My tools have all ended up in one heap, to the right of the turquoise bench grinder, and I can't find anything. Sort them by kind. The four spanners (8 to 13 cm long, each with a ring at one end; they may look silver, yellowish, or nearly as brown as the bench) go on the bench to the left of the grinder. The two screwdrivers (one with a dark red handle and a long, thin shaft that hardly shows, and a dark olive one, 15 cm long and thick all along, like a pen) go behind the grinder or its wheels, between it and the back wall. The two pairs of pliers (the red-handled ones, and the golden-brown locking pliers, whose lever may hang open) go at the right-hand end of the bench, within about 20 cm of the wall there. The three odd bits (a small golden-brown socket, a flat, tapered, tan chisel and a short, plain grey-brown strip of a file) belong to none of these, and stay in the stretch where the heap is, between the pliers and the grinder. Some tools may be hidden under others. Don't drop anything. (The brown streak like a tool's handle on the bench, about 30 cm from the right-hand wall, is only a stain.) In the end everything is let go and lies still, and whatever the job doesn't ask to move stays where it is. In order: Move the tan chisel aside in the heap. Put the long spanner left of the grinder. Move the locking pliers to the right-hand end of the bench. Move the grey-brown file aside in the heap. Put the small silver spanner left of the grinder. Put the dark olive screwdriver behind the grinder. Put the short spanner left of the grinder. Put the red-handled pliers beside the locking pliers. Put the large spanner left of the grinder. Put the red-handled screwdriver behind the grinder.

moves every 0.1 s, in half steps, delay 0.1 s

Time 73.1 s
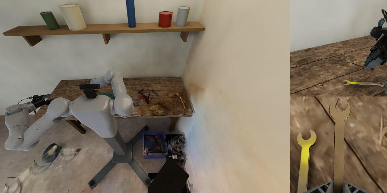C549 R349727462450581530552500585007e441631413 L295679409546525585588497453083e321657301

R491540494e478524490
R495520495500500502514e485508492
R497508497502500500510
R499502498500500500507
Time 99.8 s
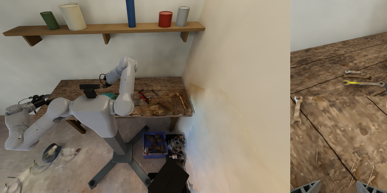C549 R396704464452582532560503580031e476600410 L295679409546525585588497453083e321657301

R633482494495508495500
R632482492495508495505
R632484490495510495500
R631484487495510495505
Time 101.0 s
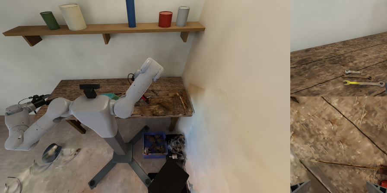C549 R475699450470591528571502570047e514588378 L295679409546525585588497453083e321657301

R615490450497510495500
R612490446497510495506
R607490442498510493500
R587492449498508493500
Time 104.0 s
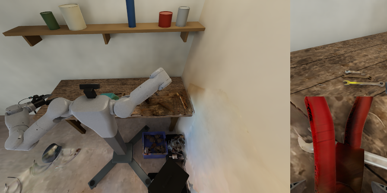C549 R503727438481595524577500564055e527603376 L295679409546525585588497453083e321657301

R498506501
R500506502
R500508502
R498510501
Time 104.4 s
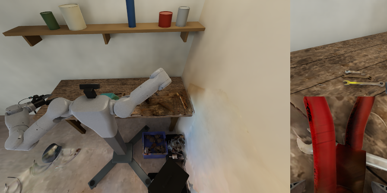C549 R503728438481595524577500564055e527604377 L295679409546525585588497453083e321657301

R498508501
R498506501
R499508504
R497510503
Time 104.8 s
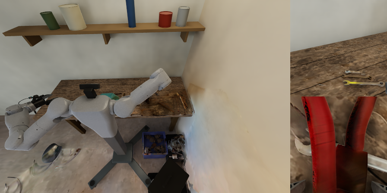C549 R503730438481595524577500564055e527605378 L295679409546525585588497453083e321657301

R498506501
hold
hold
hold
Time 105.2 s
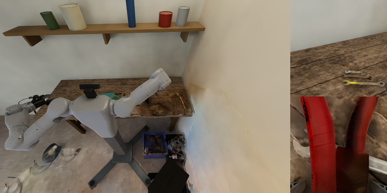C549 R503731438481595524577500564055e527606379 L295679409546525585588497453083e321657301

hold
R500500500500500500460
R500500500500500500460
R500500500500500500460
R500500500500500502460
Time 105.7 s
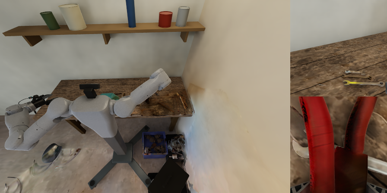C549 R503731439481595524577499564041e527606379 L295679409546525585588497453083e321657301

R500500500500500502460
R500500500500500500460
R500484500
R500468500
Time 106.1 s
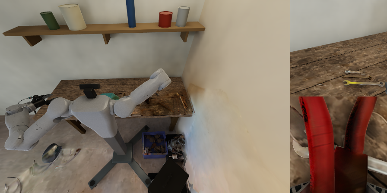C549 R503731438480595524577500564041e527606378 L295679409546525585588497453083e321657301

R499442504
R499424506
R500406508
R502396509
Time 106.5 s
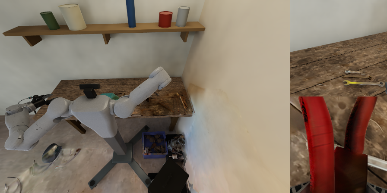C549 R502720437480595523577501564041e525599374 L295679409546525585588497453083e321657301

R502408509
R502424509
R503458505
R503482505
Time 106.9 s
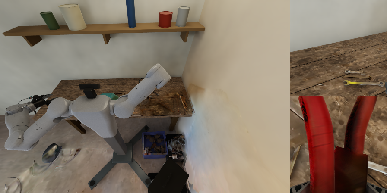C549 R502705438480595524577500564041e522590367 L295679409546525585588497453083e321657301

hold
hold
hold
hold
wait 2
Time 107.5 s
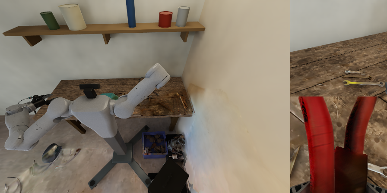C549 R503703439480595524577500564041e521589366 L295679409546525585588497453083e321657301

hold
R526502496498506500490
R549504492498510500490
R587506489497516497490
R608506488496520499490
R625508486497524497490
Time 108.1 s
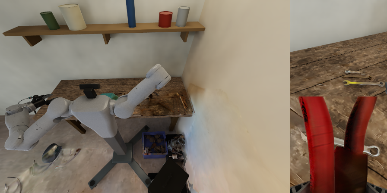C549 R514704436482596523582501558041e522590365 L295679409546525585588497453083e321657301

R630508485497524497490
R630508481497524497490
R632510481499524498490
R631514479497524497490
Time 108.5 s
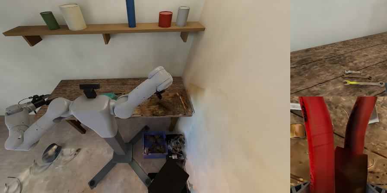C549 R539705433487597523590501544041e525593363 L295679409546525585588497453083e321657301

R631514479497526497490
R631514477497526497490
R631514477497526497490
R631522477497524497490
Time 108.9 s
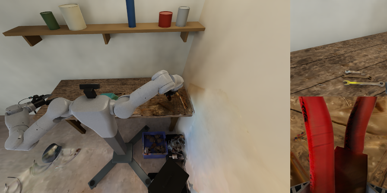C549 R565707429493597523596501528041e530601365 L295679409546525585588497453083e321657301

R629528479499522498490
R598560485498518500490
R568590492498514500490
R529592493498508501490
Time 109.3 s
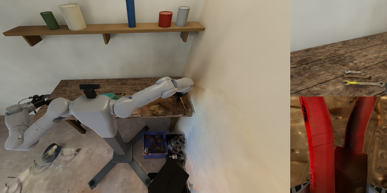C549 R586714428497597523599500515041e535615368 L295679409546525585588497453083e321657301

R514578487496504499490
R504554493
R503540495
R503522495
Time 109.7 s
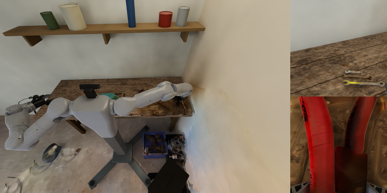C549 R589728427497597522599500513041e537626371 L295679409546525585588497453083e321657301

R503508495
R503502497
R503502497
R503502497
R503502497
R503502497
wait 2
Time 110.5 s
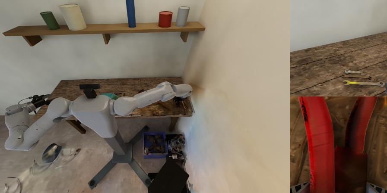C549 R589729427497597522599500512041e537627372 L295679409546525585588497453083e321657301

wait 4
R500504500
R500508500
R500510500
R500510500
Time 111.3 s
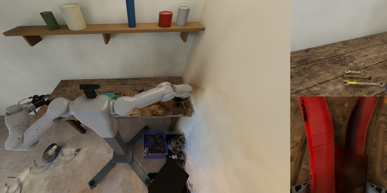C549 R589730426498598522599500512041e537628372 L295679409546525585588497453083e321657301

R500510500
R500510500
R500510502
R500500500
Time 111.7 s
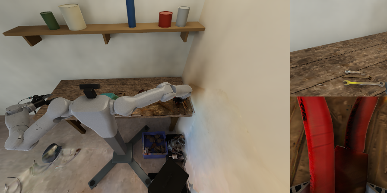C549 R589731427498597522599500512041e537629373 L295679409546525585588497453083e321657301

R500500500
R499502506
R499502504
R497502503
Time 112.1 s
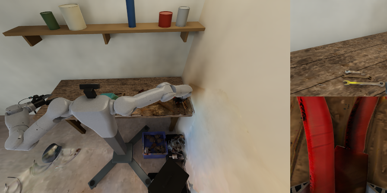C549 R590731426498598522599500512041e537630373 L295679409546525585588497453083e321657301

R496500501502500500516
R496498501502500500516
R495498503501500502514
hold
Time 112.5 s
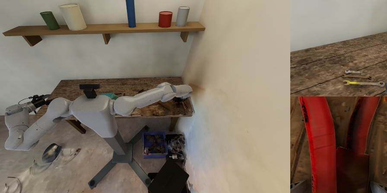C549 R590731427498597523599500512055e537629373 L295679409546525585588497453083e321657301

hold
hold
hold
R499472498
R499444496
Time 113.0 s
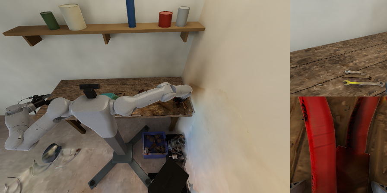C549 R590730426498598521599500512055e536628373 L295679409546525585588497453083e321657301

R498412500498474500500
R494396500494450500500
R481406510492436498493
R465428516492432498493
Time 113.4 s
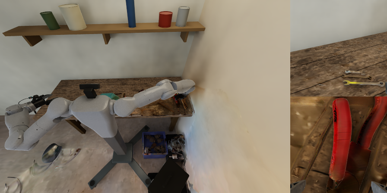C549 R587715425492598517593502536054e535621372 L295679409546525585588497453083e321657301

R425456529493432502491
R399472541495434505495
R379486546496432509493
R378494550498430510495
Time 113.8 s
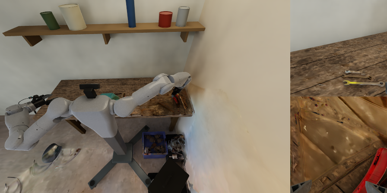C549 R572706431483598507565506575044e531614378 L295679409546525585588497453083e321657301

R379500548499428512493
R380502544499428514495
R382502545502430517492
R382502545504432517495
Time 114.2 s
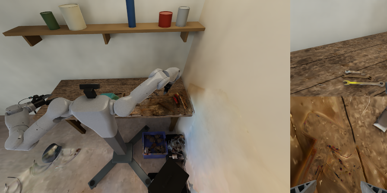C549 R548705441473596497519509598036e525611386 L295679409546525585588497453083e321657301

R382504543504434517493
R382504543505434520495
R404504536506446518494
R425504529505458514500
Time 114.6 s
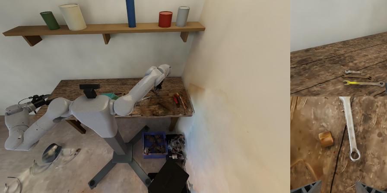C549 R525705449464592486472504596028e519613395 L295679409546525585588497453083e321657301

R461504515502478507500
R486504505501494502500
hold
hold
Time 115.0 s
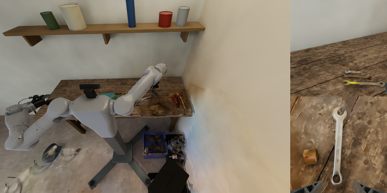C549 R517706452462591483459500591025e516614399 L295679409546525585588497453083e321657301

hold
hold
R495518497
R489536493498502501500
R479560484495502503500
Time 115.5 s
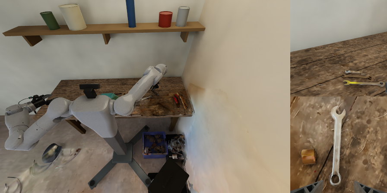C549 R517709452461591483459499591025e516616399 L295679409546525585588497453083e321657301

R473578483497502503500
R472578481495502503500e507538506
R474572481495502503500e509540504
R472560487
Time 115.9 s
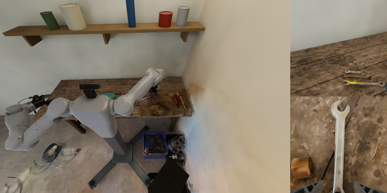C549 R512721450460590483460500592025e516620401 L295679409546525585588497453083e321657301

R477554484
R486532490
R491512496
R496502501
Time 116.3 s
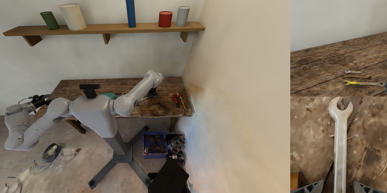C549 R509729448459589482461500592025e516624402 L295679409546525585588497453083e321657301

hold
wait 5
R498504500
R496506499
R496508499
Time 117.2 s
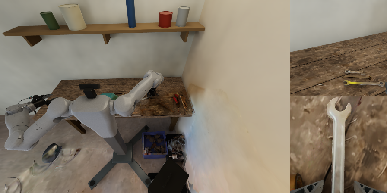C549 R508730448459589483461500592025e516625402 L295679409546525585588497453083e321657301

R497508497
R497508497
R497508497
R497510497e510510494
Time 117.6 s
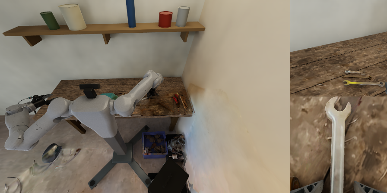C549 R508732448459589483461500592025e516625402 L295679409546525585588497453083e321657301

R497510497e510510492
R500500500500500500500
R500500500
R500498500
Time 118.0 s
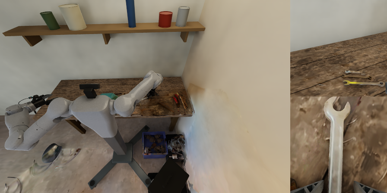C549 R507732448459590482461500592025e517626401 L295679409546525585588497453083e321657301

R500498498
hold
hold
hold
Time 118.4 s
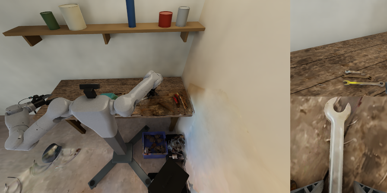C549 R507732448459590482460500592025e517626402 L295679409546525585588497453083e321657301

hold
R502498500500500500475
R502498500500500500475
R502500500502500500488
R500500500502500500490
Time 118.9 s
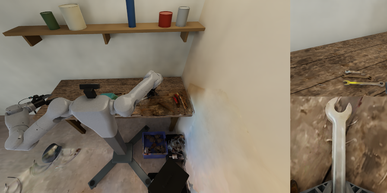C549 R507732448459590482460500592011e517626401 L295679409546525585588497453083e321657301

R500500500500500500490
R500500500500500500490
R500480500500502502490
R500460500
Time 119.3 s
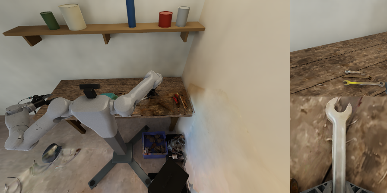C549 R507730447459589482461500592011e517624400 L295679409546525585588497453083e321657301

R501428502
R499408504
R498406508
R499414506
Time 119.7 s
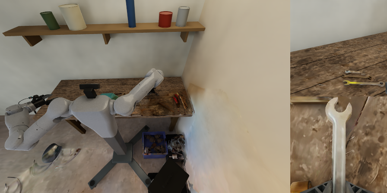C549 R507715447458589482461501592011e519617397 L295679409546525585588497453083e321657301

R500452502
R499482504
hold
hold
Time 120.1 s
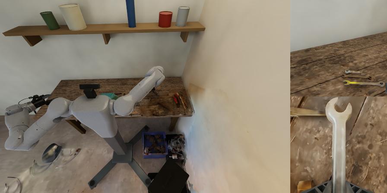C549 R507709448458589483461500592011e520613394 L295679409546525585588497453083e321657301

hold
R473500500498506501490
R446498501498510501490
R406494503496514501490
R383490506496516499490
R367490506494516500490
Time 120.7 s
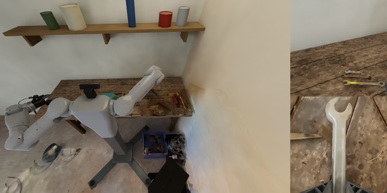C549 R495709448456589485471502596011e518610394 L295679409546525585588497453083e321657301

R360488506494518500490
R361490504494516500490
R361490504494514500490
R361492504496512501490
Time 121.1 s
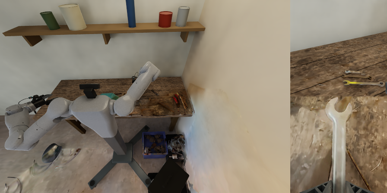C549 R468707450454588487486507599011e510605398 L295679409546525585588497453083e321657301

R360496500496510501490
R360496498494510500490
R362498501494512500490
R360498500494512500490
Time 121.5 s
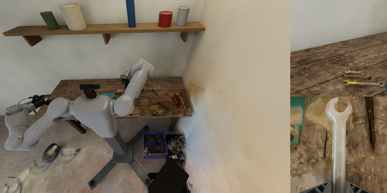C549 R437706452451587490499511599011e498603405 L295679409546525585588497453083e321657301

R361500496494512500490
R360500498494514500490
R360500500493516502490
R360500500493516502490
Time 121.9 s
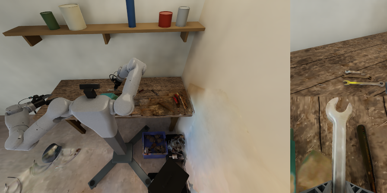C549 R414705453450586492510515598011e487605410 L295679409546525585588497453083e321657301

R358502498491518502490
R357504495489522503490
R358506491489524503490
R359512488489526503490
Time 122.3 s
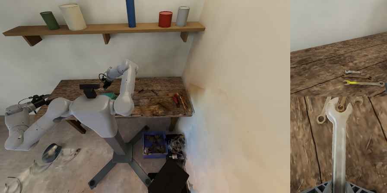C549 R387705454447585495526522594011e472610415 L295679409546525585588497453083e321657301

R357514485486528505490
R361526478486522505490e397546499
R362534474490516506490e391552489
R389564466496510501490
